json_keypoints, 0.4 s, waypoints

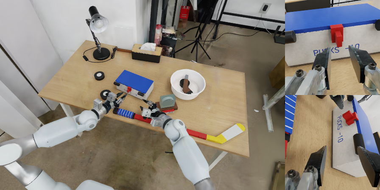R 601 -15 91, 59 73 -35, 62 -13 77, 45. L 641 119 87, 91 -33 -26, -34 -94 -1, 25. Camera 30 -184 952, 58 17 -79, 28 -96 0
{"right": {"points": [530.0, -102.5, 133.2, 580.8, -11.0, 66.0, 621.3, -19.7, 116.5]}, "left": {"points": [531.7, 157.8, 117.9, 633.2, 97.7, 86.6, 648.3, 139.7, 86.9]}}

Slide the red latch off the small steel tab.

{"right": {"points": [533.9, -94.7, 116.6, 623.2, -23.0, 68.5, 636.4, -26.0, 131.3]}, "left": {"points": [532.4, 158.3, 118.0, 634.0, 98.5, 86.8, 648.9, 139.6, 86.9]}}
